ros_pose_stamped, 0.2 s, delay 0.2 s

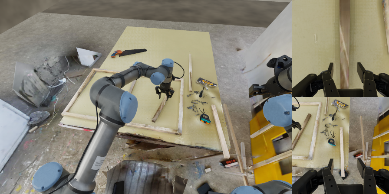R 372 -455 426, 46 1 -89, 0 -100 -2, 53. L 670 -64 41, -6 0 -100, -31 -95 2, 52. Camera -177 -31 935, 68 8 -72, 12 -99 0
right_pose: {position: {x: 0.3722, y: -0.4549, z: 0.4262}, orientation: {x: -0.971, y: 0.001, z: -0.237, w: 0.008}}
right_gripper: {position: 0.0526}
left_pose: {position: {x: 0.6699, y: -0.0639, z: 0.0411}, orientation: {x: 0.987, y: -0.159, z: -0.030, w: 0.006}}
left_gripper: {position: 0.0518}

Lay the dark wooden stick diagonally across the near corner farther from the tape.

right_pose: {position: {x: 0.3724, y: -0.4550, z: 0.4262}, orientation: {x: -0.972, y: 0.001, z: -0.237, w: 0.008}}
right_gripper: {position: 0.0520}
left_pose: {position: {x: 0.6684, y: -0.0646, z: 0.0262}, orientation: {x: 0.987, y: -0.159, z: -0.032, w: 0.006}}
left_gripper: {position: 0.0522}
